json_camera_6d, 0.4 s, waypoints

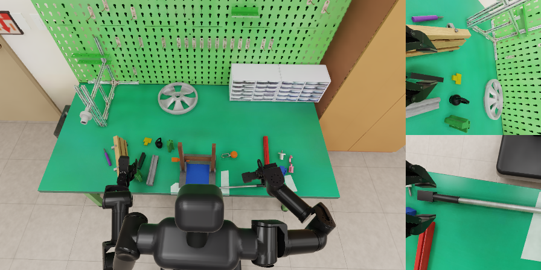R 354 266 1432, 12 43 89, -17 -88 45, 48. L -409 148 1413, -6 -50 86, 99 6 11, 51. Camera 1428, 0 -54 -84
{"right": {"position": [0.354, 0.266, 1.432], "rotation": [-0.978, 0.205, 0.035, -0.169, -0.878, 0.448], "gripper": 0.048}, "left": {"position": [-0.409, 0.148, 1.413], "rotation": [0.108, -0.865, -0.490, 0.992, 0.064, 0.106], "gripper": 0.051}}

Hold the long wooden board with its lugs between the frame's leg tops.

{"right": {"position": [0.397, 0.268, 1.440], "rotation": [-0.999, 0.030, -0.033, -0.043, -0.825, 0.564], "gripper": 0.048}, "left": {"position": [-0.470, 0.152, 1.427], "rotation": [-0.187, -0.889, -0.418, 0.982, -0.178, -0.062], "gripper": 0.051}}
